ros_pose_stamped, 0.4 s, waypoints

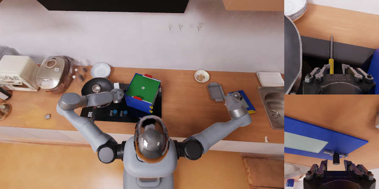R 539 -857 27, 50 -65 -58, 79 61 0, 39. L 592 221 63, 62 -2 -78, 7 -99 8, 30. Camera -138 24 1257, 49 1 -87, -2 -100 -2
right_pose: {position: {x: 0.5391, y: -0.8573, z: 0.0272}, orientation: {x: 0.392, y: 0.798, z: -0.204, w: 0.411}}
right_gripper: {position: 0.0394}
left_pose: {position: {x: 0.5920, y: 0.2214, z: 0.0625}, orientation: {x: 0.943, y: 0.047, z: 0.327, w: 0.025}}
left_gripper: {position: 0.0296}

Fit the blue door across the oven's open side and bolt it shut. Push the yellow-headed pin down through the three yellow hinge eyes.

right_pose: {position: {x: 0.5492, y: -0.8684, z: 0.0162}, orientation: {x: 0.393, y: 0.797, z: -0.203, w: 0.411}}
right_gripper: {position: 0.0398}
left_pose: {position: {x: 0.5796, y: 0.2304, z: 0.0130}, orientation: {x: 0.944, y: 0.047, z: 0.326, w: 0.024}}
left_gripper: {position: 0.0303}
